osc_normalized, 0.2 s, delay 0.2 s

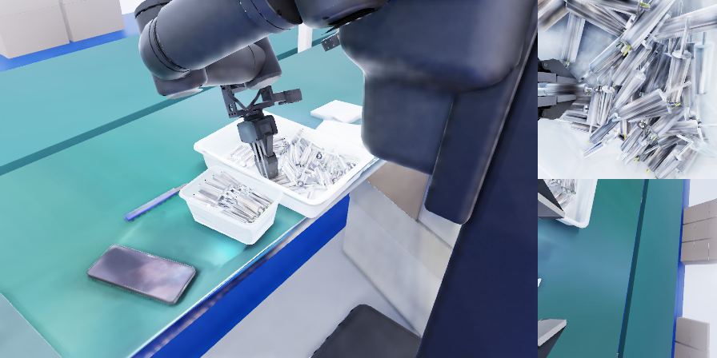R 360 -321 219, 79 23 -57, 28 -96 -1, 107. L 280 -11 21, -45 11 -88, -86 20 47, 14. Camera -250 588 571, 54 -61 -58, -75 -66 0

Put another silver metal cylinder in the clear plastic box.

[0.000, 0.000, 0.000, 0.000, 0.000, 0.000, -1.00, -0.005, 0.014, 0.144, 0.016, -0.031, -0.204, 1.00]
